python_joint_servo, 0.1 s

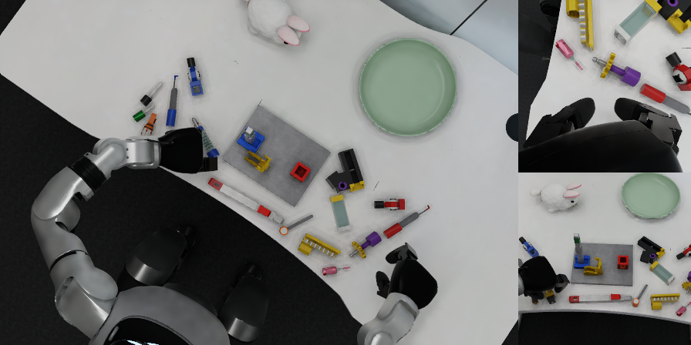R joints -6 -59 8 -1 -18 21 22, 288 -282 69, 1 34 -94, 100 -2 1, 21, tips -10 61 133, -11 91 131, -47 33 64. L joints -26 54 -37 18 52 -40 5, 279 155 32, 0 -1 -100, 35 -94 1, 30, tips 6 62 125, 8 100 132, 44 39 55. Camera 242 -26 1392, 6 4 -100, 50 -87 0
right.servo_j([-0.098, -1.036, 0.147, -0.023, -0.321, 0.364, 0.385])
right.gripper.move(0.021)
right.move_thumb(-0.010, 0.061, 0.133)
right.move_index(-0.011, 0.091, 0.131)
right.move_middle(-0.047, 0.033, 0.064)
left.servo_j([-0.461, 0.943, -0.650, 0.308, 0.908, -0.700, 0.090])
left.gripper.move(0.030)
left.move_thumb(0.006, 0.062, 0.125)
left.move_index(0.008, 0.100, 0.132)
left.move_middle(0.044, 0.039, 0.055)

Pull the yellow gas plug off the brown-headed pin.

right.gripper.move(0.018)
left.servo_j([-0.454, 0.922, -0.672, 0.342, 0.957, -0.700, 0.137])
left.gripper.move(0.037)
left.move_thumb(0.006, 0.063, 0.125)
left.move_index(0.008, 0.100, 0.131)
